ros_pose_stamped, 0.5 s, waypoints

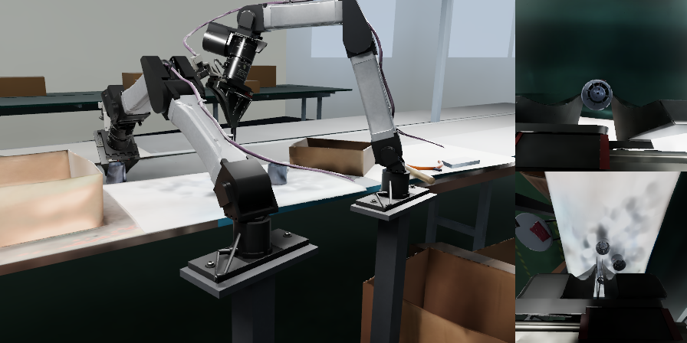R 330 -12 180, 8 41 -91, 98 -21 -1, 13. L 653 140 30, 75 -17 -64, -22 -97 0, 53. Camera -513 713 331, 70 -67 -24, -69 -72 0
right_pose: {position: {x: 0.3298, y: -0.0117, z: 0.1796}, orientation: {x: -0.761, y: -0.613, z: -0.163, w: 0.135}}
right_gripper: {position: 0.0131}
left_pose: {position: {x: 0.6530, y: 0.1396, z: 0.0299}, orientation: {x: 0.899, y: -0.102, z: 0.423, w: 0.047}}
left_gripper: {position: 0.0534}

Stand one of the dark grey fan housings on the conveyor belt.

right_pose: {position: {x: 0.3297, y: -0.0117, z: 0.1797}, orientation: {x: -0.761, y: -0.613, z: -0.163, w: 0.135}}
right_gripper: {position: 0.0126}
left_pose: {position: {x: 0.6513, y: 0.1398, z: 0.0261}, orientation: {x: 0.901, y: -0.102, z: 0.419, w: 0.047}}
left_gripper: {position: 0.0427}
